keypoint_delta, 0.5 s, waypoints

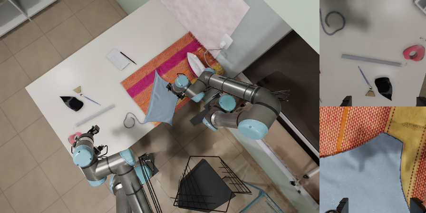R 115 1369 349, -8 100 -1, 78 6 -63, 88. L -394 1048 47, -31 88 35, -77 -1 -64, 88. Camera 1456, 1 98 18, 100 -1 0

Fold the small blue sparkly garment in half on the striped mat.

R513557421499507466539494540
